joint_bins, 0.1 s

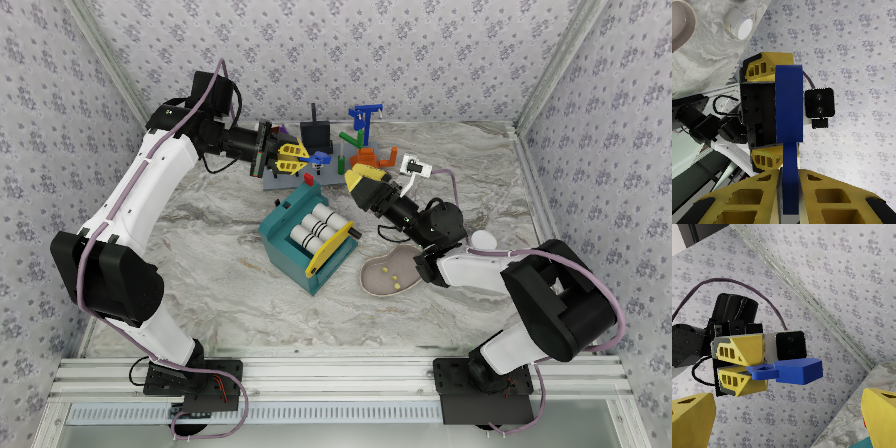R joints 32 89 32 79 -21 53, 321 -37 303, 55 76 34, 71 -22 -67, 74. L joints -15 99 98 -56 68 -70, 333 61 334, -2 -95 -32, 56 -28 78, 7. Camera -112 -3 855, 50 1 -86, 0 -100 -1

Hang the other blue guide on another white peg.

128 128 128 128 128 128 203 127 129 128 132 129 123 0
